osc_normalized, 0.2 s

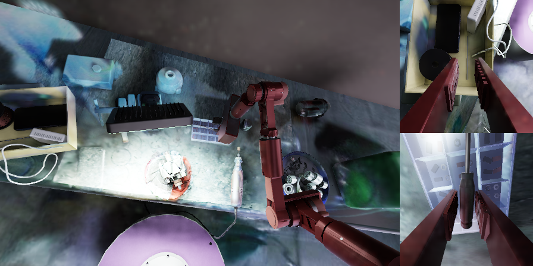R 538 -340 39, 0 -1 -100, 88 -47 0, 18. L 616 389 246, 0 -47 -88, -100 0 0, 17. Base. Head -20 72. Camera 327 -21 744, 28 -30 -91, -26 -94 23

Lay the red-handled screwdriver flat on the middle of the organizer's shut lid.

[0.000, 0.000, 0.000, 0.000, 0.000, 0.000, 0.60, 0.000, 0.000, 0.000, 0.000, 0.000, 0.000, 0.64, 0.000, 0.000, 0.000, 0.000, 0.000]
